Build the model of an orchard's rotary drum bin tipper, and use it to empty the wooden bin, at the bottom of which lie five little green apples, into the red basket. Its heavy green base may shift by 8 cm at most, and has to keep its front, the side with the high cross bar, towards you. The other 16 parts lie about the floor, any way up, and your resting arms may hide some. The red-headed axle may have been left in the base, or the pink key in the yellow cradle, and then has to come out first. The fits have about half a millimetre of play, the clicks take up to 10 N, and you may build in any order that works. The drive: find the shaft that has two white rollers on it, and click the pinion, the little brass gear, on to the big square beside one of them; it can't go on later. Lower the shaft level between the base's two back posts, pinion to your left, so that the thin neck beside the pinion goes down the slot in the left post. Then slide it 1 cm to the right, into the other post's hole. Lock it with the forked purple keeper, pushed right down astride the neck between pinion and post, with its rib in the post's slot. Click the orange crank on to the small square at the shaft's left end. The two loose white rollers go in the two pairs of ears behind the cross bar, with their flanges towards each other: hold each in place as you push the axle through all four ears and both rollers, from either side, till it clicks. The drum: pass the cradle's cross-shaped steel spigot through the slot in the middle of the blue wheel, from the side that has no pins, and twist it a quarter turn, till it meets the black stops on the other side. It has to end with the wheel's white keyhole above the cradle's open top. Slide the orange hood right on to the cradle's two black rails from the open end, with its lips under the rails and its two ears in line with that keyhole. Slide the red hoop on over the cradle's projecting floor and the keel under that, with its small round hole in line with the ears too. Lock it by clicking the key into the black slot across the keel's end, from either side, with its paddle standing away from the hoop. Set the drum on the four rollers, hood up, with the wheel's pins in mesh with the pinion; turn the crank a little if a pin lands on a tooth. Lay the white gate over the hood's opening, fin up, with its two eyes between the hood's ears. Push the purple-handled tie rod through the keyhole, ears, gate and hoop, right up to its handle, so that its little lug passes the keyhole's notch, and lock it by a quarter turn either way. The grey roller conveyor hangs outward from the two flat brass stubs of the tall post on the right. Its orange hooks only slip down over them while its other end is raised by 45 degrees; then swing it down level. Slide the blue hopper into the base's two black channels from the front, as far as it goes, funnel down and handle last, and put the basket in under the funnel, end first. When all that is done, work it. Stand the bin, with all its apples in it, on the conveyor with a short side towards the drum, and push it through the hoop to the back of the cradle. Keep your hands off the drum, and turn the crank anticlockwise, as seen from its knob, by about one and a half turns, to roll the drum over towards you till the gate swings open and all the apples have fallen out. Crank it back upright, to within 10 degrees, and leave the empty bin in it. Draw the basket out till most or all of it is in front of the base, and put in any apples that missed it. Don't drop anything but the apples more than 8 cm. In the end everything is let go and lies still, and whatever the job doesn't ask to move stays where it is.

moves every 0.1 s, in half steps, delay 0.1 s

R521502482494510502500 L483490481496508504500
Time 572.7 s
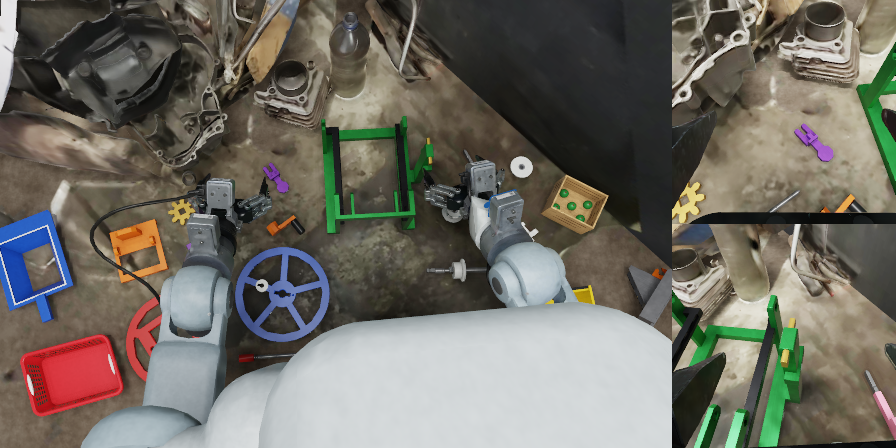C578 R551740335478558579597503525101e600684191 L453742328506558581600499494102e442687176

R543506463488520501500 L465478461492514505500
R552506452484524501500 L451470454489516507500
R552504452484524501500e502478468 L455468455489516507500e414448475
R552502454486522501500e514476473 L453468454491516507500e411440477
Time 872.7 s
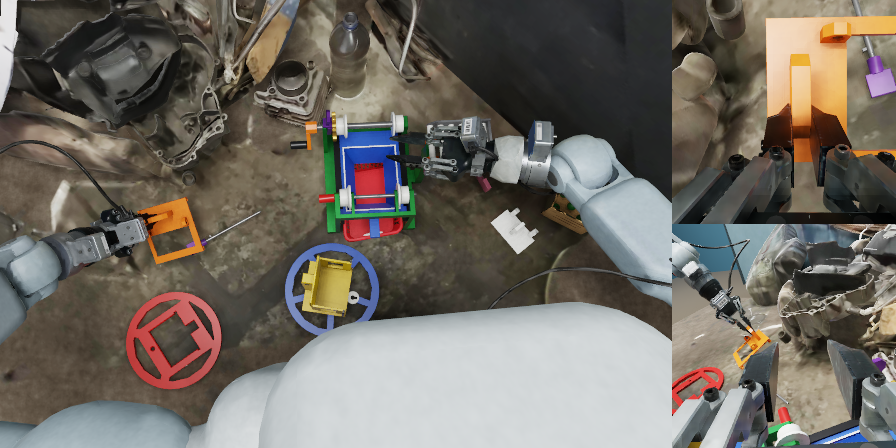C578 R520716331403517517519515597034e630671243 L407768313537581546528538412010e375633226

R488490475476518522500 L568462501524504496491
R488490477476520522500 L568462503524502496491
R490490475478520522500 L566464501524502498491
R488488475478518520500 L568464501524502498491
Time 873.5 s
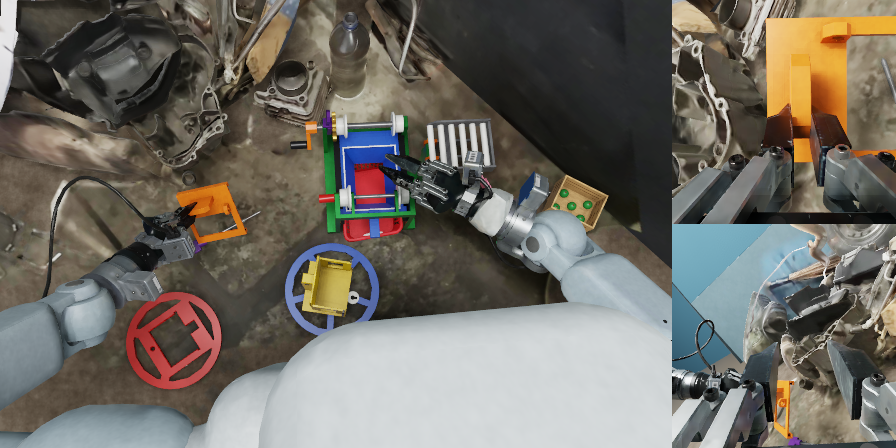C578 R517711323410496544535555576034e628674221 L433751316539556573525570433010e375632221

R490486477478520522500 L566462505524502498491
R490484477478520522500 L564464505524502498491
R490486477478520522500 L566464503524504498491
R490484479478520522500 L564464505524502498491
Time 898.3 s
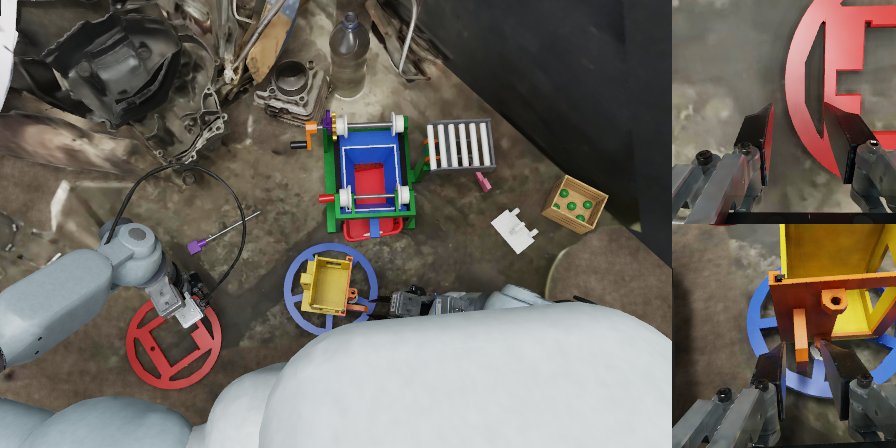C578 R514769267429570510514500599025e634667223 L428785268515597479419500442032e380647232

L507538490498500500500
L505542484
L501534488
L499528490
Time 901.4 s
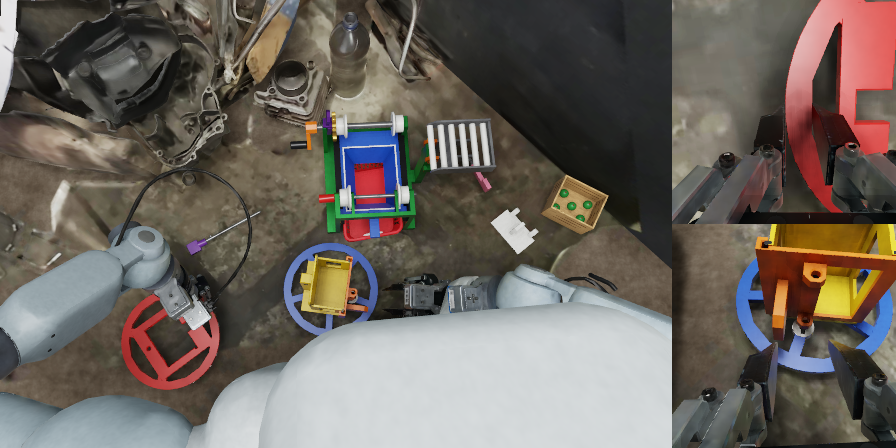C578 R523769272432574505497492600035e637662229 L430789268516596478422499438017e382651234

R561502549515472489500 L493456562502476500490
R559502547517472489500 L496456558502476500490
R559502547517472489500 L497456560502476500490
R561504547515472487500 L500458558502474500490
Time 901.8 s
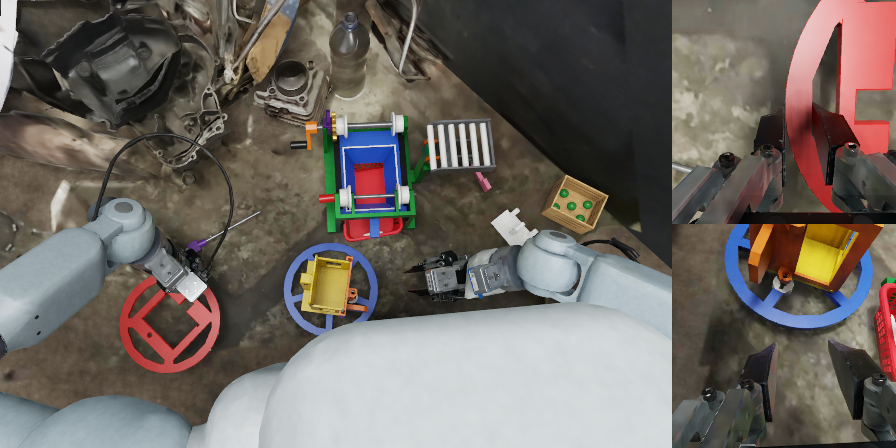C578 R535769281438578500476481595035e640658235 L429780279520596481434499425017e381648234

R559504549515472487500 L499458560502472500490
R556502550517472489500 L500456558502472502490
R559504549517472489500 L501456560502470502490
R559504549515472487500 L506456559500468500490
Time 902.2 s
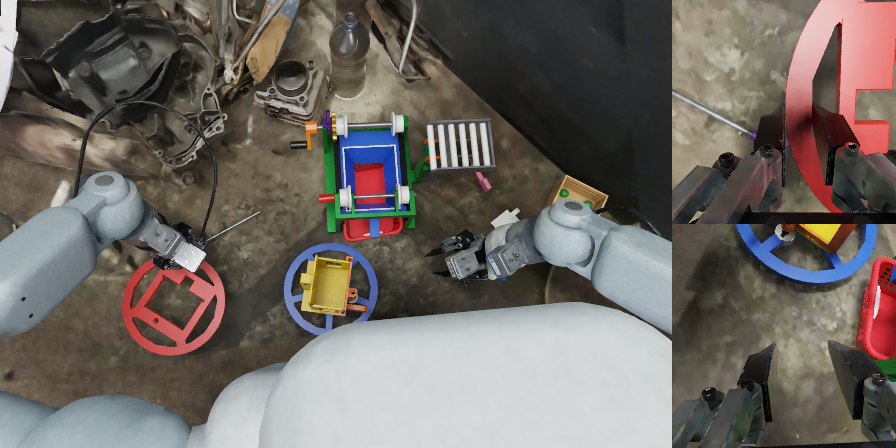C578 R547769290445583497455474585035e641655240 L429772291522596486451499413017e380646235

R558504551515470487500 L508458557500466500490
R556504552517470487500 L510460555502464500490e500504496
R558506553517470485500 L512460551502464500490e500506494
R554506550517468487500 L519464542502464498490
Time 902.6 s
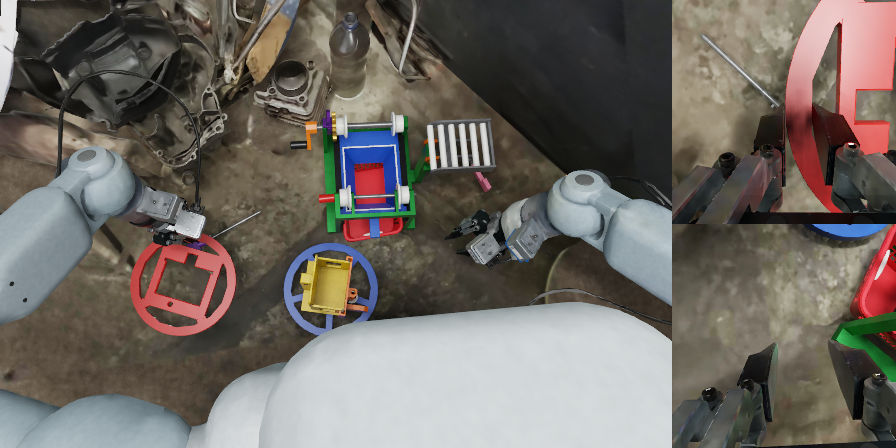C578 R558770300454589495435470569035e641654245 L430763302525597493476499403017e380646236

R550506552517468487500 L521468538502464500490
R546508550517470487500 L522470530500464500490
R543506547517468487500 L526472528500464498490
R543508545517468487500 L526476522502464500490
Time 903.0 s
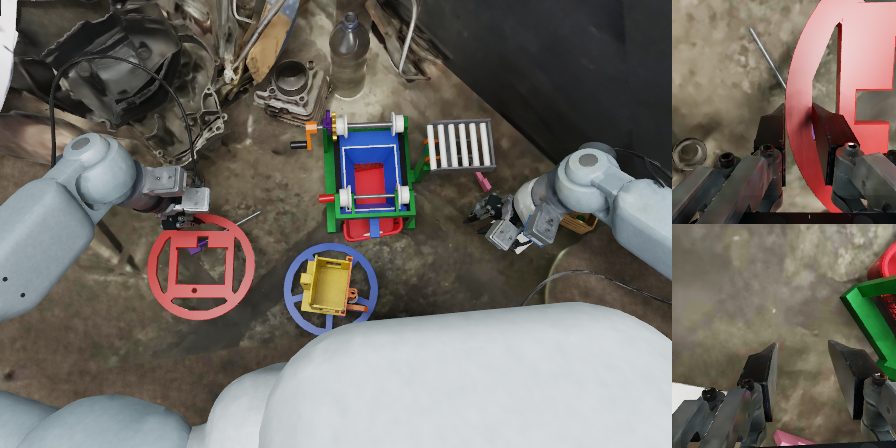C578 R568771309462593497419469550035e640654248 L434758309526597499500499400017e381646235

R539508547517470489500 L527478516502466500490
R535510543517470489500 L532478506500466498490
R533512543517468487500e498488530 L530480504500464500490
R529512538515468487500e497484534 L532482498500464500490
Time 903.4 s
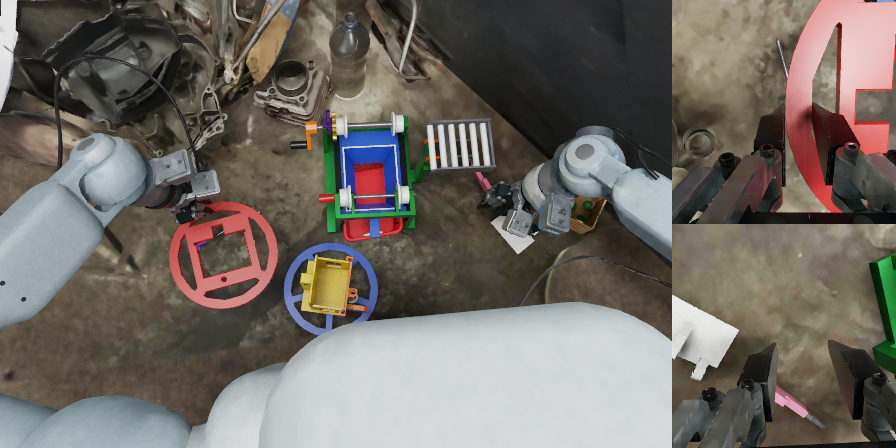C578 R577773319472596502407472523035e639654252 L439753313525597508531500405017e380646234

R531512536515468487500 L537484495500466500490
R529514536517468487500 L541486489502466500490
R522516534517468487500 L525488484500460504490e483364587
R516518529515468487500e496486532 L518490469498454506490e493398566
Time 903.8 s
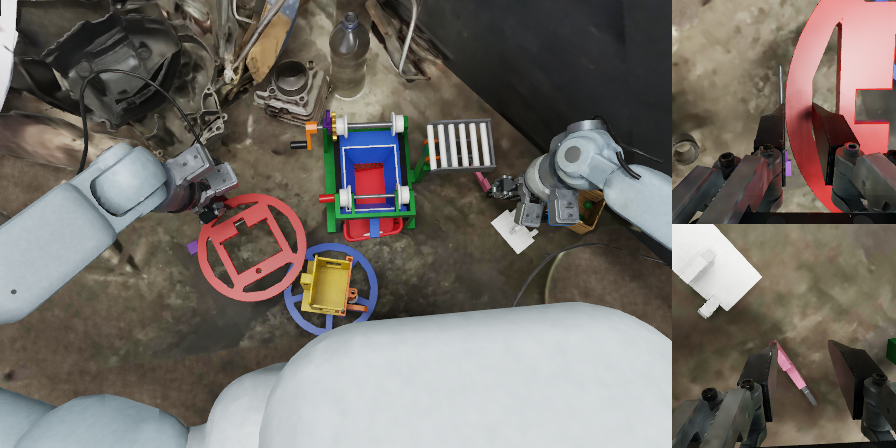C578 R583776327480598509402480496035e638652257 L448750314525596514551499414017e379639239

R512518527515470487500e495482534 L517492457497452508490e497436540
R514518529517468487500 L528494450498458506490e501478516
R508520527517468487500 L548494451498468500490
R502522522515470487500 L552494452500468498490
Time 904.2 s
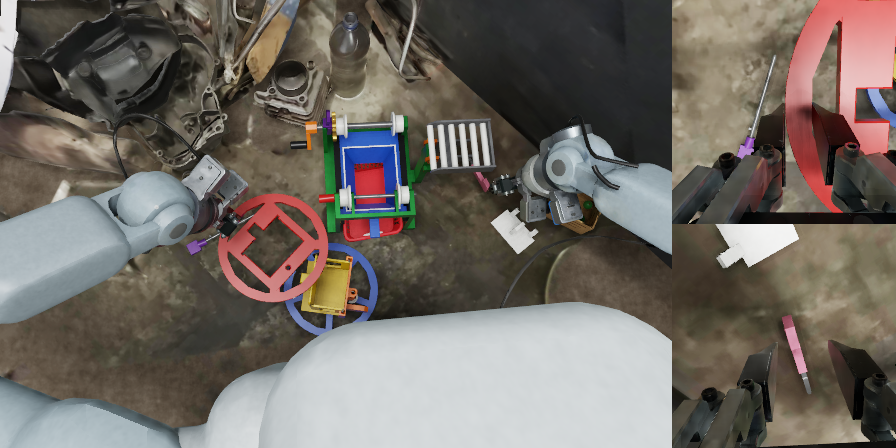C578 R585780333486598517405491471035e637650262 L452749308516597520577501436017e378628247

R496522520515468487500e490496525 L552494448500466498490
R499514512509482493500e494490524 L553496442500466498490e511518517
R502504504 L553496440500468498490e512520523
R504500504 L549496434498472500490
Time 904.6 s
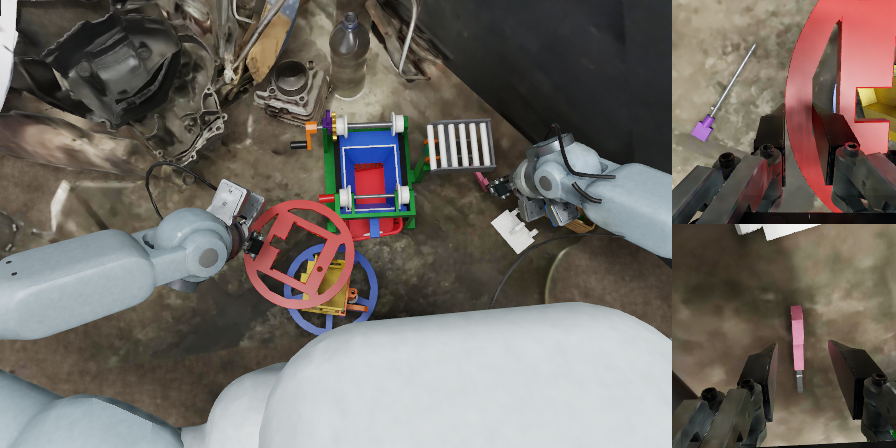C578 R585783335489597523410500456035e636650265 L460748300511596525590501456017e379632248

R502500504 L547498433498472498490
L533498456498486498490
L527498464498488498490
Re499486514 L523498468500482500490
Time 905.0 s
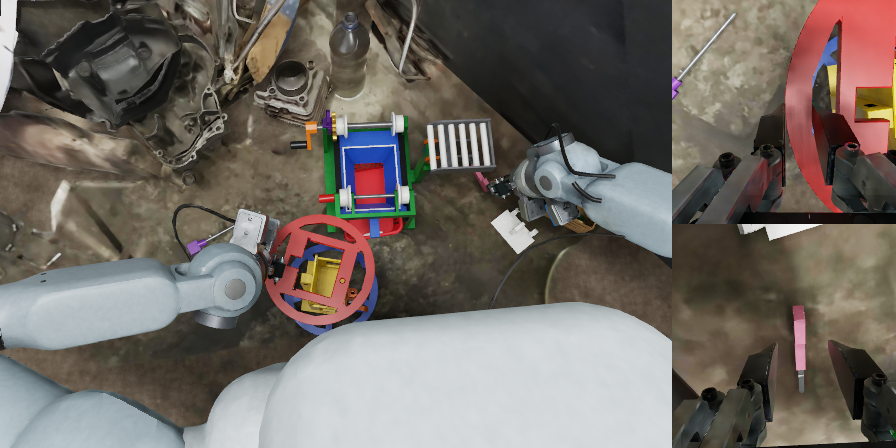C578 R585783336489597523410501456035e636650266 L468748289506596526597501475017e382639251

Re501484514 L527500458498486498490
L520500471500492498490
L511508485
L507516490
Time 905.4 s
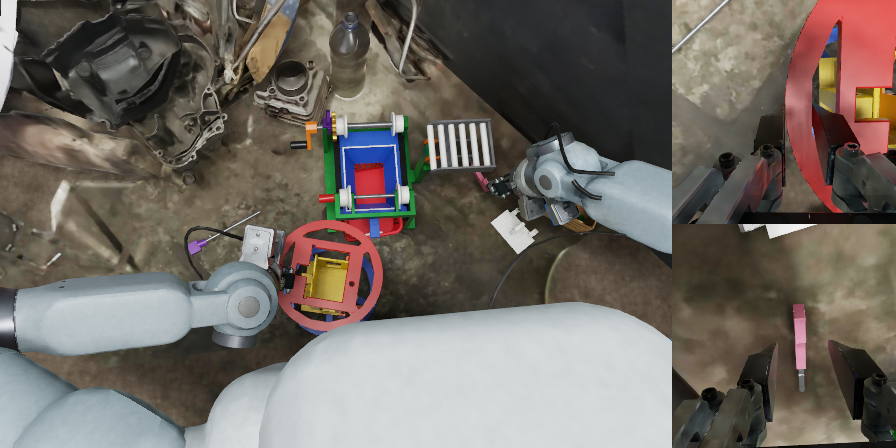C578 R585783336489597523410501456035e635648268 L471748284504596526599500484017e384643252

L503518492
L500516494
Re499488510 L502516496500498500490
Re499486512 L502516496
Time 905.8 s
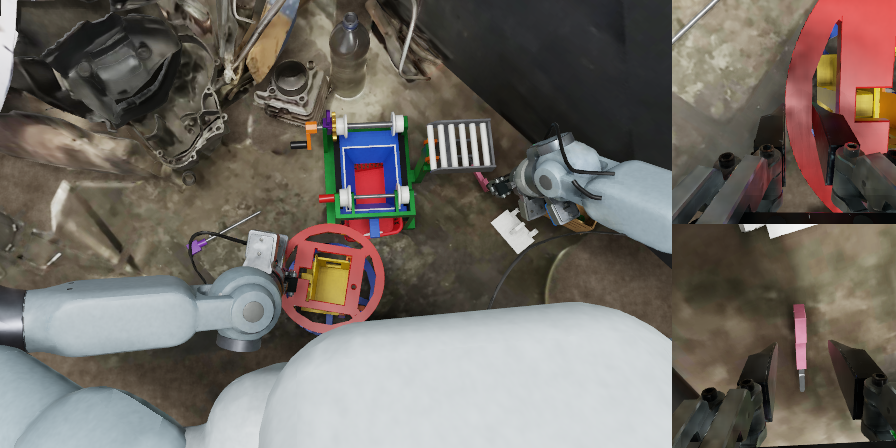C578 R585783336489597523410501456035e635648268 L472751283504596526599500484017e385645253

L500516496e503514492
L500510496e501510490
L500504496
hold
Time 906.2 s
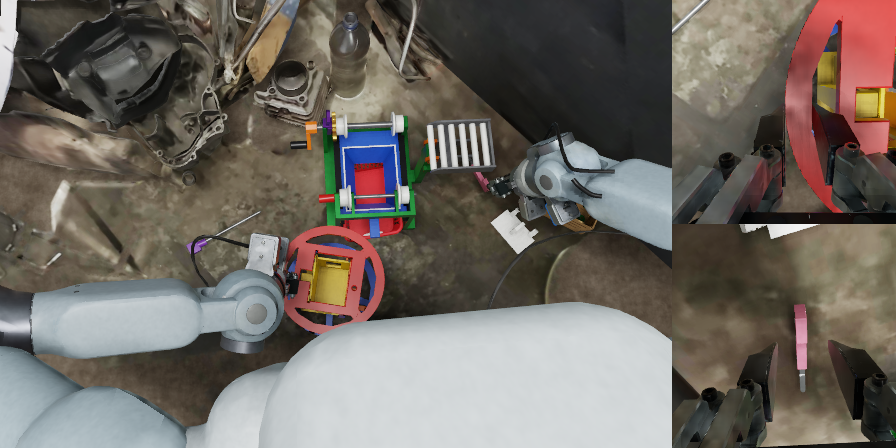C578 R585783336490597523410501456035e635647269 L472754282504596526599500485017e386647252

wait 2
L498498498498498500490
L498498494
L500506496
L500512498
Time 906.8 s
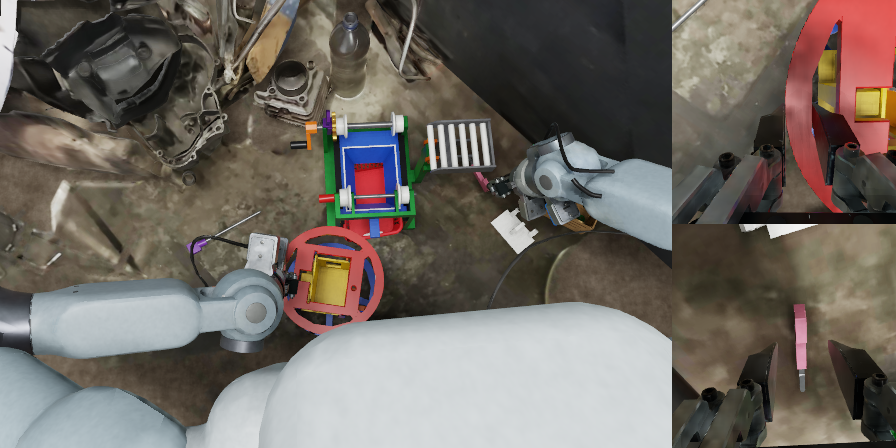C578 R585783336489597523410501456035e635647269 L472754282503597525599500486017e386647252

L500510498
L500508498
L502508498
L502508498
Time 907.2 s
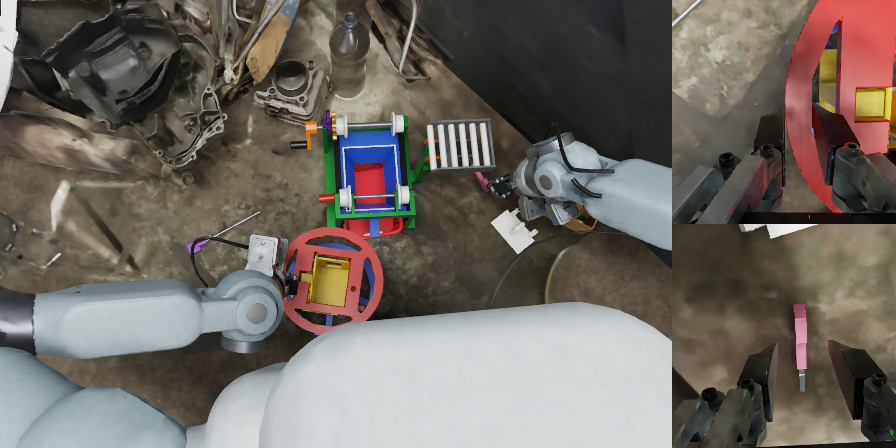C578 R585783336489597523410501456035e635647269 L472756282503597525599500486017e386648252

L500508498
L500508500
L500508500
L502510498
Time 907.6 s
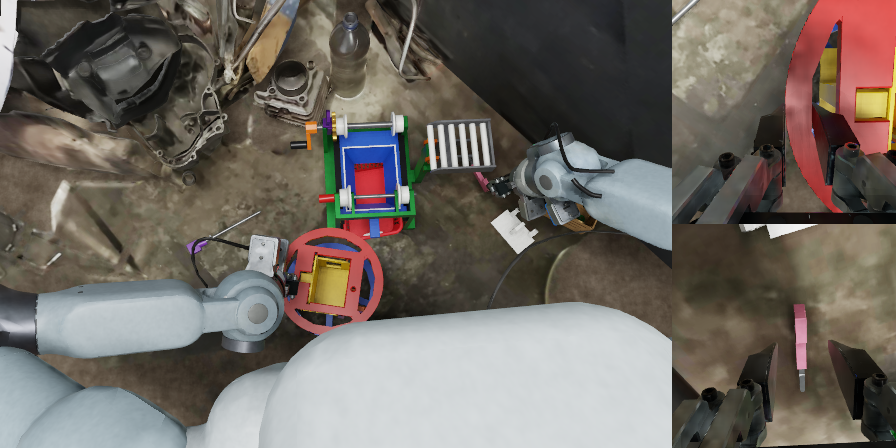C578 R585783336489597523410501456035e635647269 L472757282504597525599500486017e386648252

L500514498
L500512498
L500512500
L500514500
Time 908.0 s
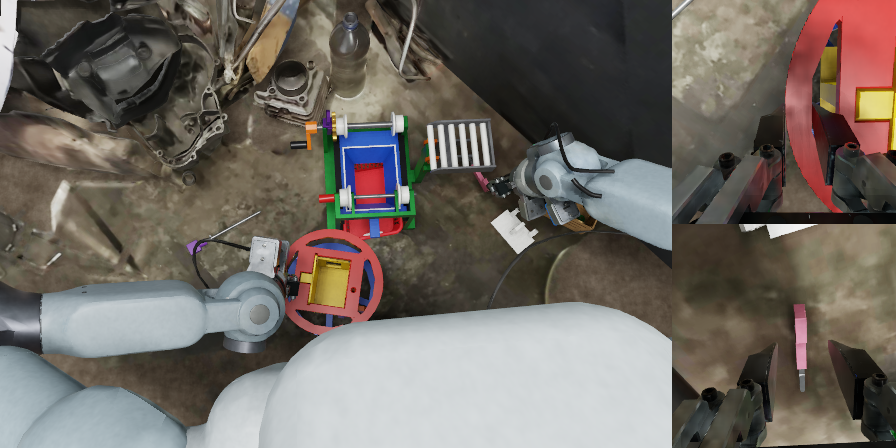C578 R585783336489597523410501456035e635647269 L472759281504597525599500486017e387649252

L500512500
L500512500
L500514500
L500510500
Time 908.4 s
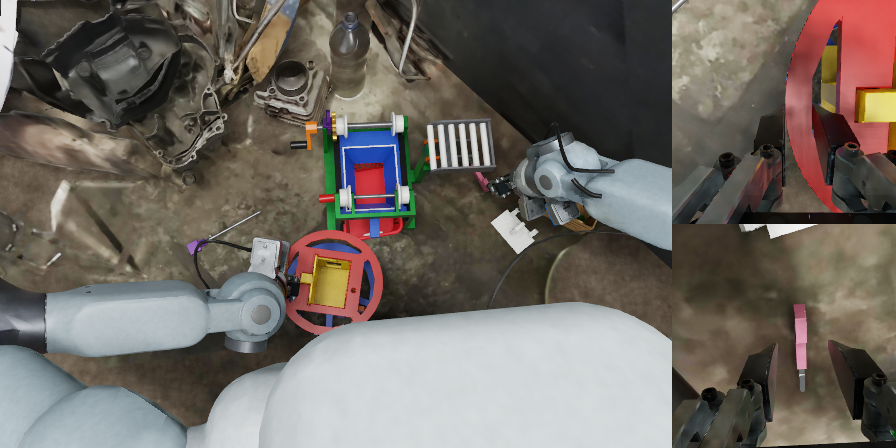C578 R585783336489597523410501456035e635647269 L472762281504597525599500486017e388650253

L500510500
L500514500
L500512500
L500508500
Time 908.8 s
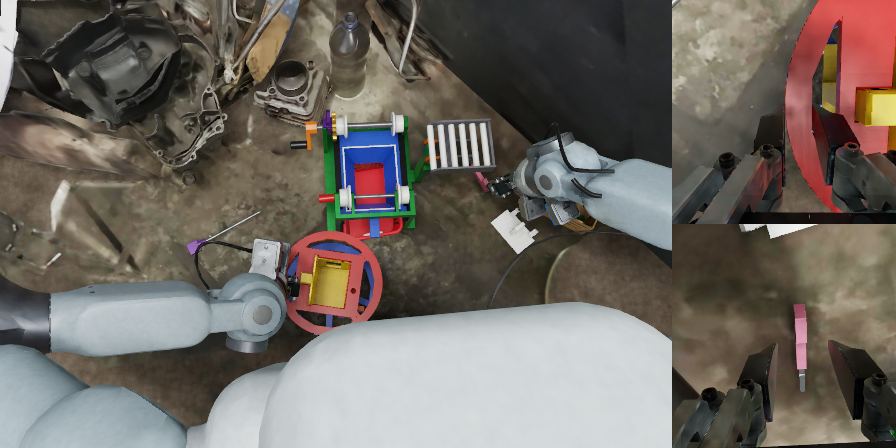C578 R585783336489597523410501456035e635647269 L472764281504597525599500486017e388651253

L500506500
L500504500
hold
hold
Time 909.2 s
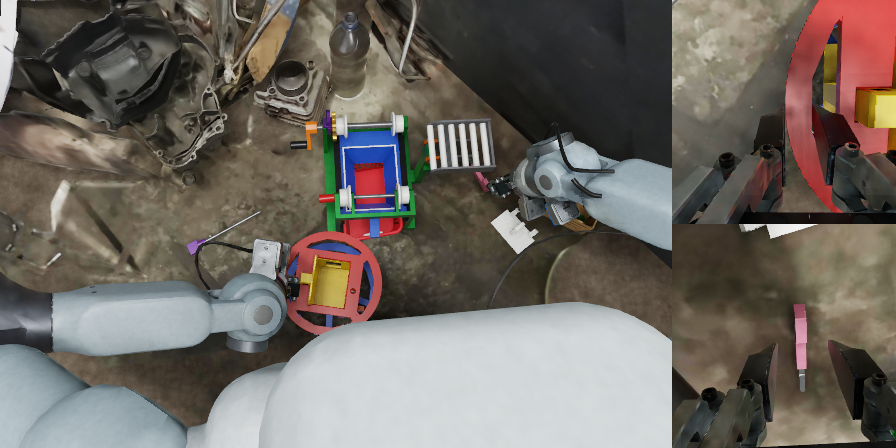C578 R585783336489597523410501456035e635647270 L472765281504597525599500486017e388651253

hold
R498522504
R495538508
R496542504
R504536502
R504530502
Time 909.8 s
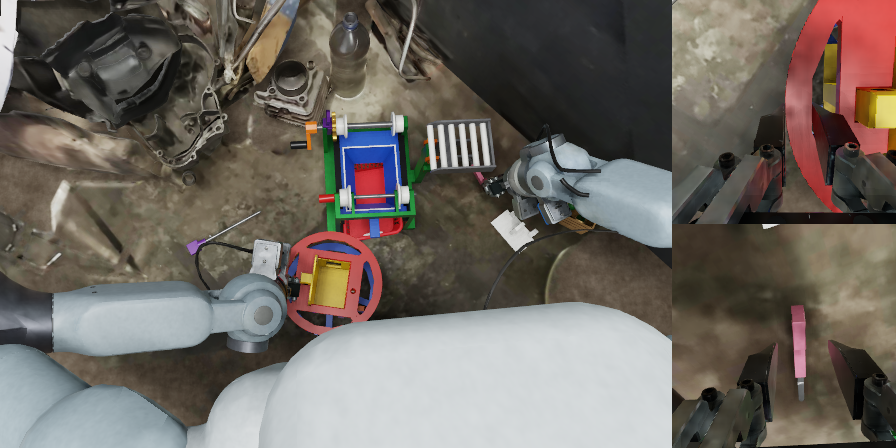C578 R584789338489597523410501456035e632651272 L472765281504597525599500486017e388651253

R502524500
R500520498
R500518498
R500514498
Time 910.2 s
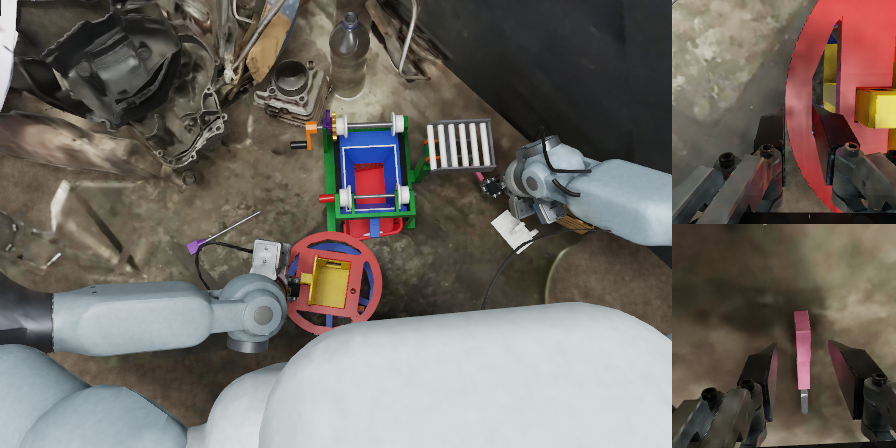C578 R584793339489597523410501456035e629653273 L472765281504597525599500486017e388651253

R500514498
R500516498e491500511
R500516498e491500511
R502506500500498500464
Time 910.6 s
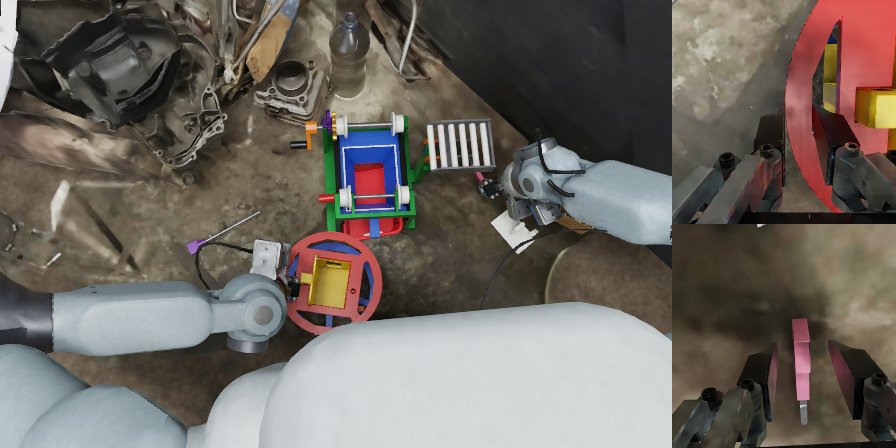C578 R583796339489597523410501456035e628654274 L472765281504597525599500486017e388651253

R502500502502500500464
R502500500500500500476
R502500496500500500491
R500502496500500500491
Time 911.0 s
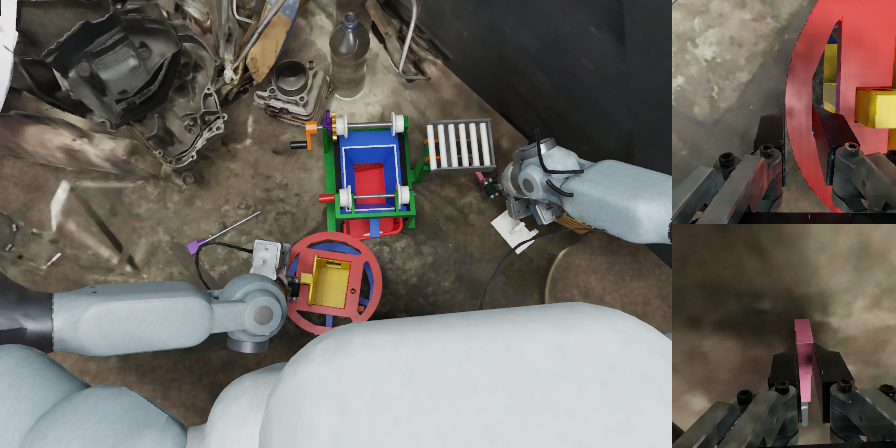C578 R583796339489597524410501456010e627654276 L472765281504597525599500486017e388651253

R500500498500500500491
R500502496
R500502496
R500502496
R500502496
R500502496
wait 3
Re494482524
Re486464547
Re478458556
Re474460556
Re468462556
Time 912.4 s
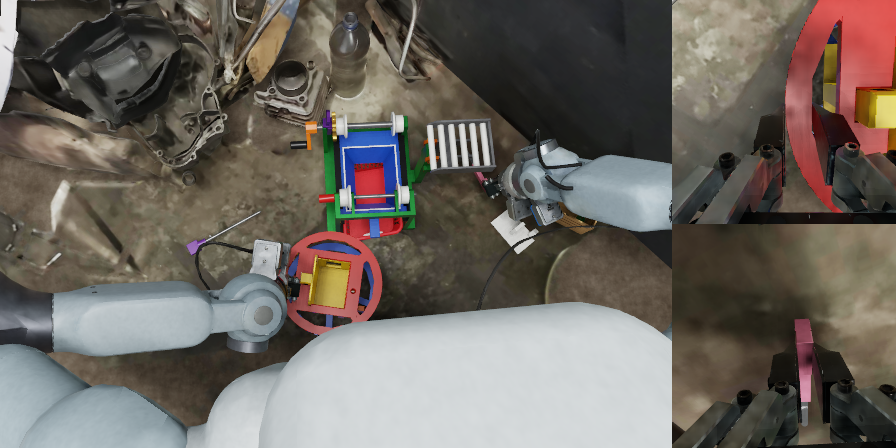C578 R584796339489596524410500457010e624648283 L472765281504597525599500486017e388651253

Re464462555
Re458466553
Re454468551
Re450472548
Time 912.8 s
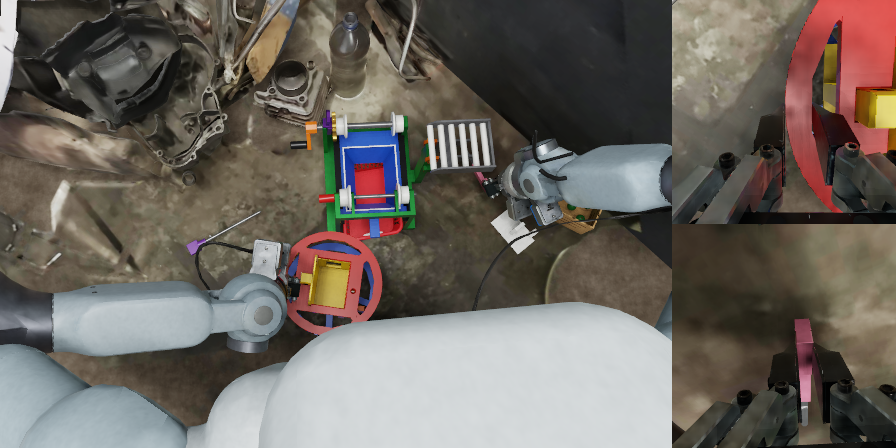C578 R584796339489596524410500457010e617641294 L472765281504597525599500486017e388651253

Re446474546
Re443478544
Re441480540
Re437484537
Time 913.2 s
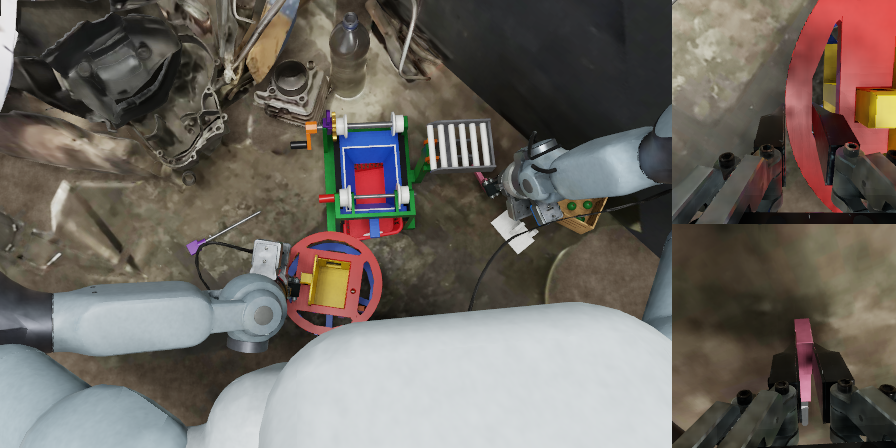C578 R583796339489596524410500457010e607636303 L472765281504597525599500486017e388651253

hold
hold
hold
hold
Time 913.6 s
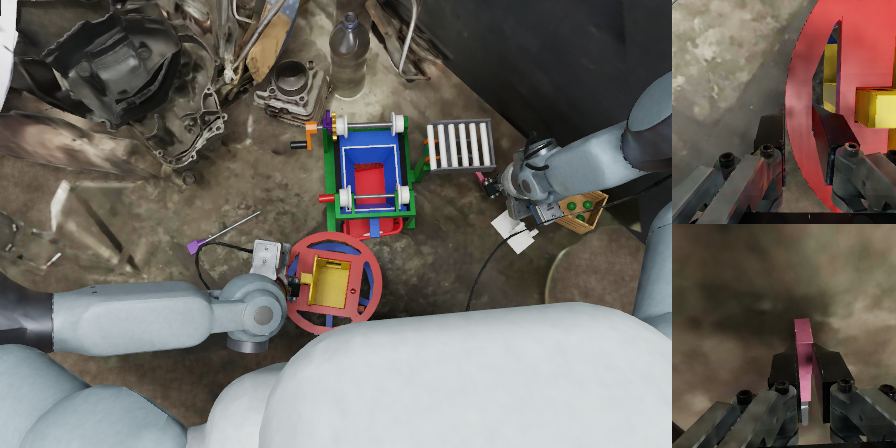C578 R583796339489596524410501456010e600633307 L472765281504597525599500486017e388651253

R502470496
R505442492
R517434485
R528442472498498500491
R534442471498492500491
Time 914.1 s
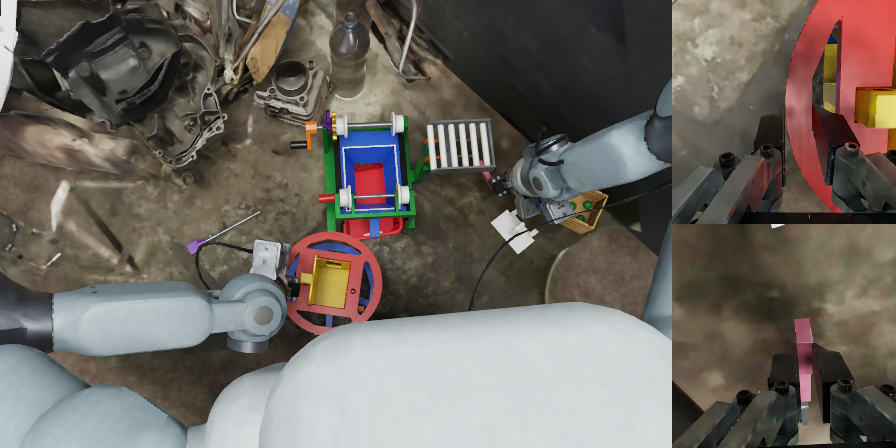C578 R586787337489597524411501455010e604624307 L472765281504597525599500486017e388651253

R530436480500486502491
R529416482500480502491
R536400477500478500491
R534390474500476500491
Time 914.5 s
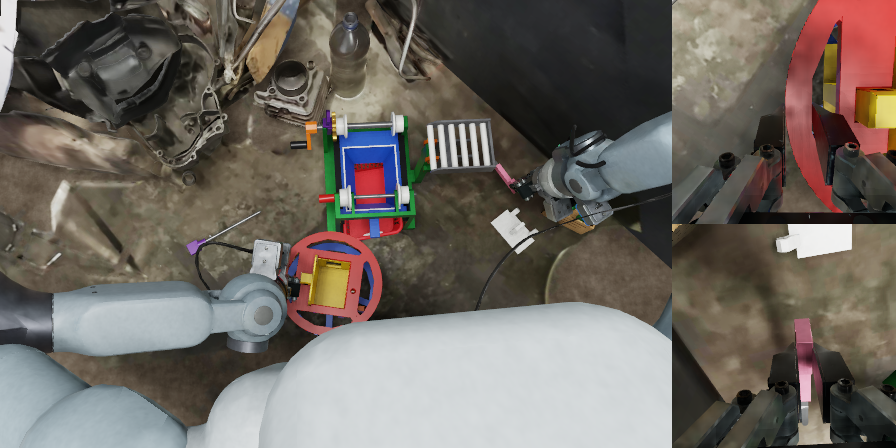C578 R593772332486597521417500444010e610610304 L472765281504597525599500486017e388651253

R530390470500474500491
R524388470502470500491e543396441
R519388467502470500491e548400427
R507390466500470502491
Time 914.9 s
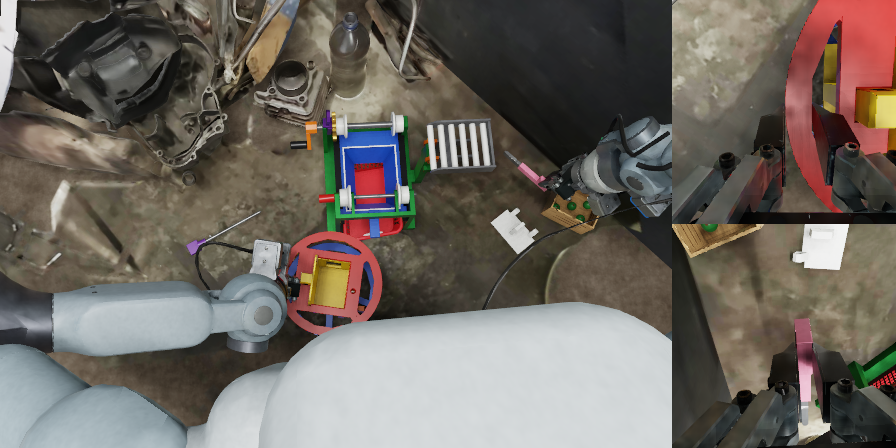C578 R599753327482597519429501429010e616591297 L472765281504597525599500486017e388651253

R499390466500466502491
R492396469502464500491e516414425
R484404469502464500491e565444381
R474418474502470502491
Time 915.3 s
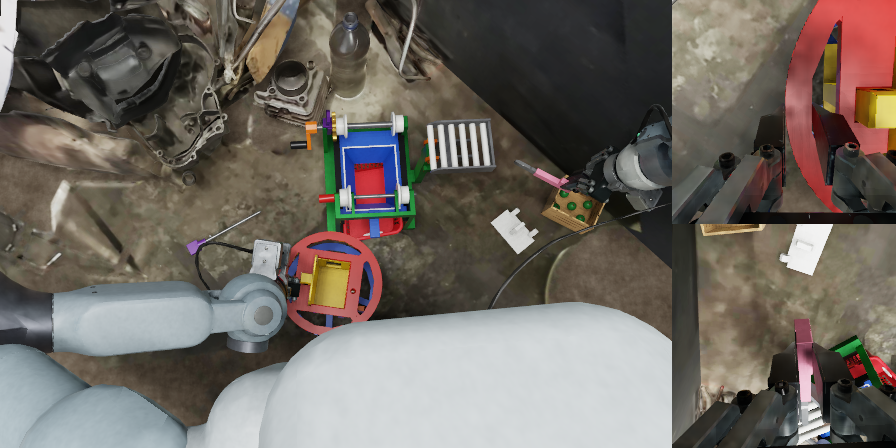C578 R599729318478597512453500412010e621571281 L472765281504597525599500486017e388651253

R465428481502472502491
R459436483502470502491
R457442481502470502491e525492440
R451448480502470502491e509486461
